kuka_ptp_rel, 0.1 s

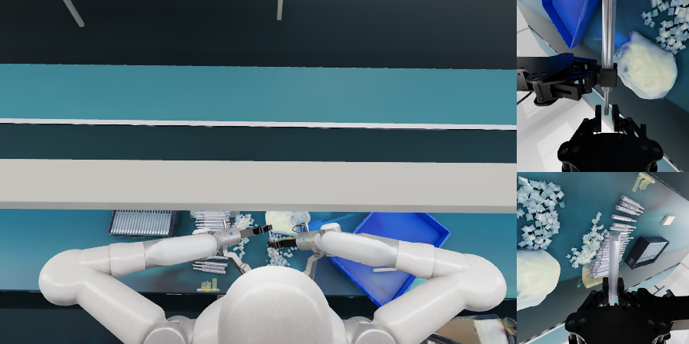R joints -75 121 61 -132 -34 -22 23, 284 -23 210, 10 66 -74, -35 72 60, 11. L joints 77 122 -54 -132 29 3 -13, 335 -5 228, 34 -77 -54, 13 61 -78, 14. Camera 67 26 1244, 43 0 -90, 1 -100 0

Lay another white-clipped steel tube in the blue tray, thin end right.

R: PTP_REL {A1 0.06, A2 -0.90, A3 -0.18, A4 0.70, A5 0.30, A6 0.23, A7 0.83}
R: GRIP(0.0)
L: GRIP(20.6)
